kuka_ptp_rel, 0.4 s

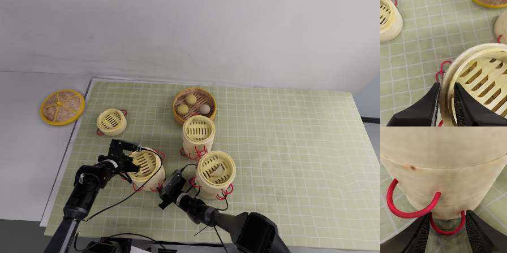R joints 61 119 -56 17 -24 -12, 252 136 28, 47 67 -57, 82 -57 0, 41. L joints -7 69 -55 -4 47 8, 308 256 191, 51 -10 -85, -20 -98 -1, 16. Camera 76 19 926, 46 2 -89, 7 -100 1

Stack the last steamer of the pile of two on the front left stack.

R: GRIP(0.0)
L: PTP_REL {A1 -0.33, A2 -0.01, A3 -0.14, A4 0.51, A5 0.15, A6 -0.42}
L: GRIP(27.7)
